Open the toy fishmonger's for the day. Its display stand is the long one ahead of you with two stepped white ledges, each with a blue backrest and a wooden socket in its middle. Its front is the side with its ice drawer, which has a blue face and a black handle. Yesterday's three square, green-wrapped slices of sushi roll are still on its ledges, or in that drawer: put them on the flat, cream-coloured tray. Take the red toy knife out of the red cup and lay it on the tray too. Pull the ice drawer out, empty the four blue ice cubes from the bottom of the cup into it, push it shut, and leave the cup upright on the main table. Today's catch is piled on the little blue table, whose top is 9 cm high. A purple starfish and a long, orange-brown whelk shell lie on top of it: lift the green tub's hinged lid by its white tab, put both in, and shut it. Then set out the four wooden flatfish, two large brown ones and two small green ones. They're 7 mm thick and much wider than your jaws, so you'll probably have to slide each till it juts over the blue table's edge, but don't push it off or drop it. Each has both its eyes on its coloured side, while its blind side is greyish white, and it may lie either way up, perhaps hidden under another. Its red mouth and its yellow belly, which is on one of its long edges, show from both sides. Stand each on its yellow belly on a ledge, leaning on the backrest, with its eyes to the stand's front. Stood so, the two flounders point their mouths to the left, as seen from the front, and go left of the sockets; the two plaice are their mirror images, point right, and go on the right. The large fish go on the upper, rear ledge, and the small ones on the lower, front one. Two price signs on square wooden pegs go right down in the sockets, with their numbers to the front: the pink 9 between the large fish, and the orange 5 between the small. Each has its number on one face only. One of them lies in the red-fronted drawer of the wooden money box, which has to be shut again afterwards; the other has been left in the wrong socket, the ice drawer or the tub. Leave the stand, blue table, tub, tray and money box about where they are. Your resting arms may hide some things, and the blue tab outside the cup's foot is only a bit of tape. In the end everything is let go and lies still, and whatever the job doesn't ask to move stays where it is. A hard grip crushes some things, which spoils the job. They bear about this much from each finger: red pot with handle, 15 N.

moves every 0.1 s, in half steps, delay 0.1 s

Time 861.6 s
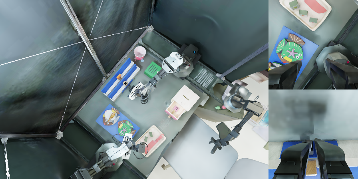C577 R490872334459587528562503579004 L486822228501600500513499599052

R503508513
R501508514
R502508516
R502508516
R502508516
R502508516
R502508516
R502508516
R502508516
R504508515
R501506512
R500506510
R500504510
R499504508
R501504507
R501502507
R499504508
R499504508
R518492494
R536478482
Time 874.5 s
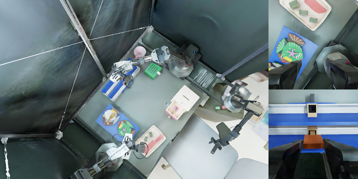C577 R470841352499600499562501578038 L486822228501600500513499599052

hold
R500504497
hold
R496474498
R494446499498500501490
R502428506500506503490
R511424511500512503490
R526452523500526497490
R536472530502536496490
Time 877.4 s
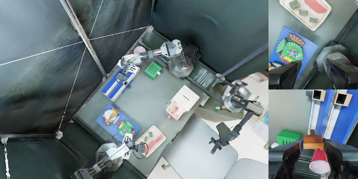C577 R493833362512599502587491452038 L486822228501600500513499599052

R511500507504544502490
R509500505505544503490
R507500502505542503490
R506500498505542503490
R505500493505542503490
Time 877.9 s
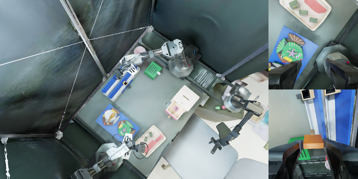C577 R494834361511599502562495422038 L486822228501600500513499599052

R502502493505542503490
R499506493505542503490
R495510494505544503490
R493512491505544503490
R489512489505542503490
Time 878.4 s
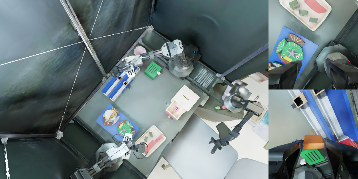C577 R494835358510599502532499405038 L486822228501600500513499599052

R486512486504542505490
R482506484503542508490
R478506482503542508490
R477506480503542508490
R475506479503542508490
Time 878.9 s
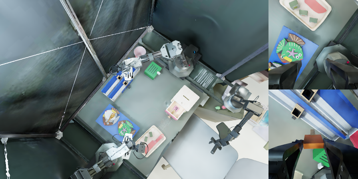C577 R492836354508600502497503400038 L486822228501600500513499599052

R474506480502542509490
R471506477502542509490
R467506475501544507490
R466506473501542507490
R467504475499538508490
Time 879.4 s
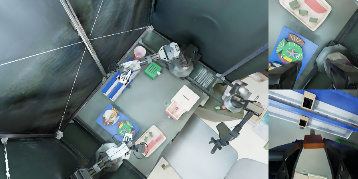C577 R487838348504600501463503407038 L486822228501600500513499599052

R475502481499526508490
R478500485499522508490
R477500487499520506490
R477500490499516506490
R481500492499514506490
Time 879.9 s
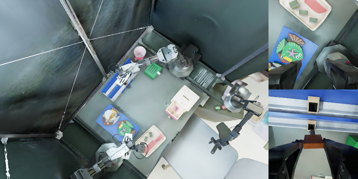C577 R483839343501600500444501417038 L486822228501600500513499599052

R482500494499514506490
R485498494501512504490
R491498505501506502490
R496498514
R496498514
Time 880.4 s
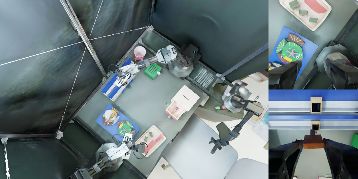C577 R481839341500600500438500421038 L486822228501600500513499599052

R496498514
R495498517
R496498514
R496498514
R496498514
R496498514
R496498514
R496498514
R496498514
R496498514
R496498514
R494498515
R497498512
R496498511
R497498512
R497498512
R497500512
R497498512
R497498512
R497498510
R498498507
R498496504
R498496504
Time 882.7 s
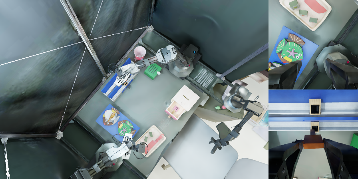C577 R481839342500600500438500422038 L486822228501600500513499599052

R501498504
R499504506
R499510508
R499512511
R497510510
R498506504
R500500497
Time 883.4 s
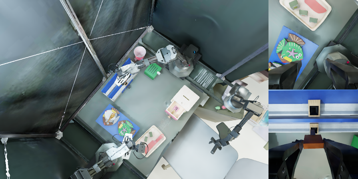C577 R481841343500600500438500422038 L486822228501600500513499599052

hold
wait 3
R500504497
R502510496
R503516498
R505514496
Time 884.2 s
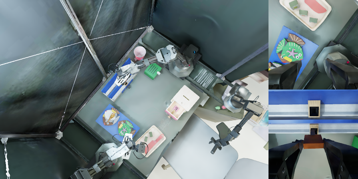C577 R480842343499600500438499422038 L486822228501600500513499599052

R503514498500500497490
R503514498
R502518496
R502522496
R505528496
R500500500500500500490
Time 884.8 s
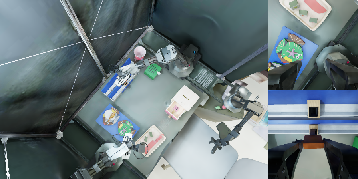C577 R481844343499600500438499422038 L486822228501600500513499599052

R500500500
hold
R499504498
R497494500500500500490
R494482499500500503490
R494476499
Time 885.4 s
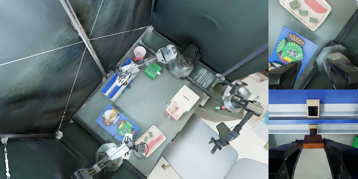C577 R481844343499600500438499422038 L486822228501600500513499599052

R495474504498502504490
R497482502498502501490
R498490501
R497496500500500500490
R497498500
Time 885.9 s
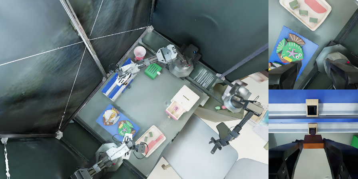C577 R482842343500600500438500422038 L486822228501600500513499599052

R497496500
R496496501
R496496501
R494496502
R496496501
R496496501
R494496499
R496496501
R496496501
R494496499
R494496499
R494496499
R494496499
R494496499
R496498501
hold
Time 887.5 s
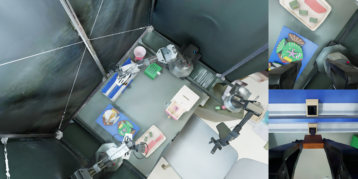C577 R482842343500600500438500422038 L486822228501600500513499599052

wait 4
R498506501
R500514500
R503518500
R505520503
R508522504
R507526502
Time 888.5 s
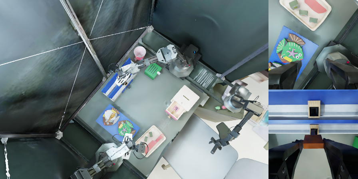C577 R481843343498600500438498422038 L486822228501600500513499599052

R508528504502502493490
R507530505502502493490
R508532504
R508534504
R500500500500500500490
R500500500
R503504500
R502504499
R500494500
R499482496498500501490
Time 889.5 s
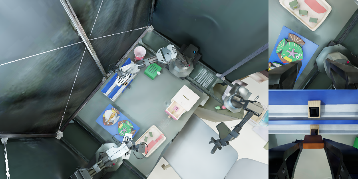C577 R480844343498600499438498422038 L486822228501600500513499599052

R501486492502500499490
R500496487502500496490
R501500489
R504506492
R505504493
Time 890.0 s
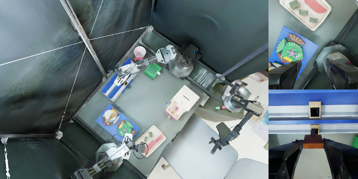C577 R480841343499600500437499422038 L486822228501600500513499599052

R505504496
R505504496
R503504495
R505504496
R503504495
R503504495
R505504496
R503504495
R503504495
R503504495
R503504495
R505504496
R503504495
R503504495
R505504496
R503504495
R503504495
R505504496
R503506495
R503504495
R503504495
R503504495
R503504495
R503504495
R505506496
R505510493
R505516491
R507520489502498496490
R510526490501498494490
R512526493502498493490
R511526494
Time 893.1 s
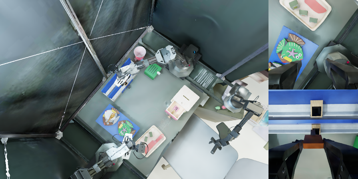C577 R480842342499600500437499422038 L486822228501600500513499599052

R511528494
R509528495
R500500500500500500490
R500500500
R502504499
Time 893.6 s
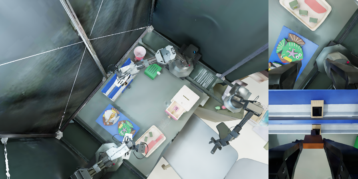C577 R480843342498600500437499422038 L486822228501600500513499599052

hold
hold
R499492498
R499482498498500501490
R504484499
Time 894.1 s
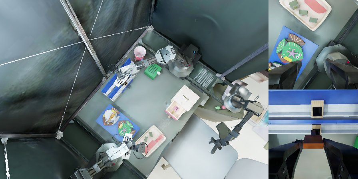C577 R479842342499600500437499422038 L486822228501600500513499599052

R511490501
R515492503
R518492504
R513496500
R508498501502500499490
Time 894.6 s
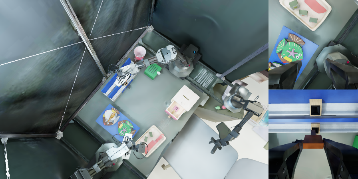C577 R481842342498600500437499422038 L486822228501600500513499599052

R507500502
R507496499
R506498498
R504498499
R503496500
R504498499
R506496498
R506496498
R506498498
R504496499
R506496498
R504498499
R506498498
R503496498
R504496499
R504498499
R504496499
R504496499
R504496499
R504498499
R504496499
R504498499
R504496499
R503498498
R504498499
R506502501
R507508499
R509512498
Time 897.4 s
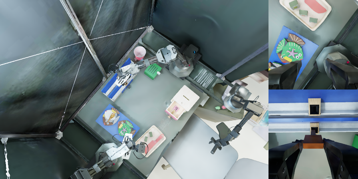C577 R481842342499600500437499422038 L486822228501600500513499599052

R508514501
R507514499
R507510499
R504510499500498497490
R505514496
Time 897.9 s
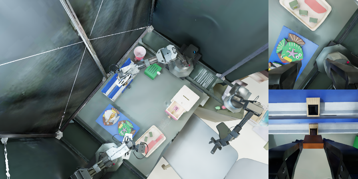C577 R482845343499600500437500422038 L486822228501600500513499599052

R506518498
R504518499
R506526498
R506526498
R507528499502498496490
R507530499
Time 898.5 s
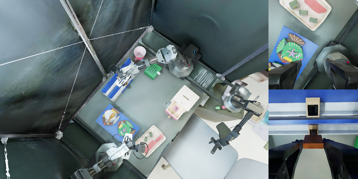C577 R482847343499600500437500422038 L486822228501600500513499599052

R509530498
R510528500
R509520498
R509518498
R509516498
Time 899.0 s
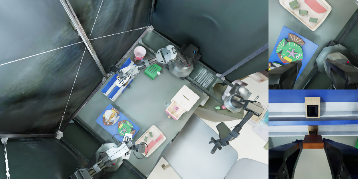C577 R482849343499600501437500422038 L486822228501600500513499599052

R509516498
R509516498
R509516498
R509516498
R509518498
R509516498
R509516498501498494514
R509516498
R507514499
R507512499502498496492
R507512499502498496491
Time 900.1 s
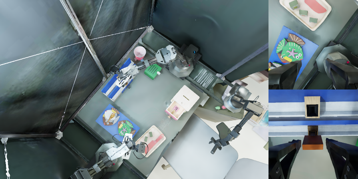C577 R482850343500600501437500422048 L486822228501600500513499599052

R507512499502498496494
R506510498
R506510498
R506512498
R506510498500498497513
R504510499500500497513
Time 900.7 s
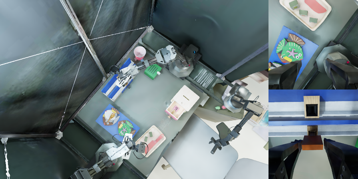C577 R482850343500600501437501422041 L486822228501600500513499599052

R506510501500500497507
R506508498
R504508499
R504508499
R504466499500498500500
R502428499500498503500
R520416500503498508500
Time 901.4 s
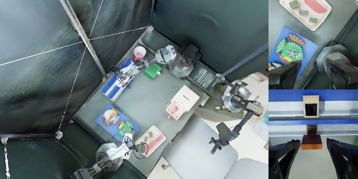C577 R482850343501600501437502422053 L486822228501600500513499599052

R538418503507498512500
R561448510514498517495
R579480516519500521495
R573494519517500522500
R573500519517498522500
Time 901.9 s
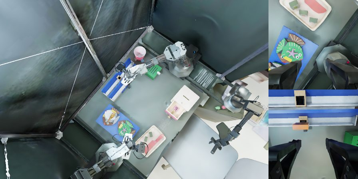C577 R493837345491599510437502422049 L486822228501600500513499599052

R577506523519498521500
R573510521519498521500
R576516522519496521493
R577520523519496521493
R574520523520496520500
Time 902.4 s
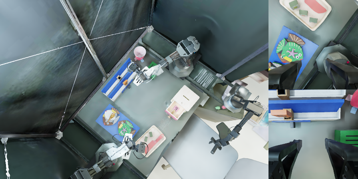C577 R509838349475594522437501423044 L486822228501600500513499599052

R574522523520498520500
R577524526522498518500
R575524527522496518500
R575526527523496520500
R578530531523498520500
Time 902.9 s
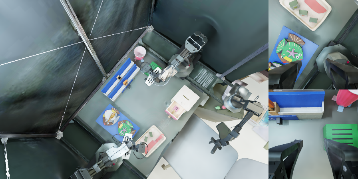C577 R525842353460585534436501423042 L486822228501600500513499599052

R574530529524496517500
R571530528525496519500
R572532533526498520500
R568532531525498519500
R558532531524496517500
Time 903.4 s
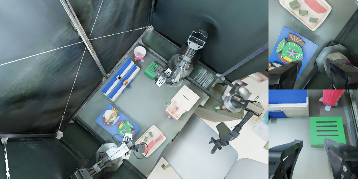C577 R541847357448573544436501423042 L486822228501600500513499599052

R546532530523498513500
R538530529520498510500
R531526526519500508500
R526522523518500506500
R521518524517500505500
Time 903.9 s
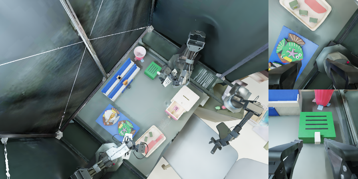C577 R550852360441564550436501423042 L486822228501600500513499599052

R517516522514498504500
R515514522514500504500
R510508515510500503500
R505504509503500500500
R501500504500500500500
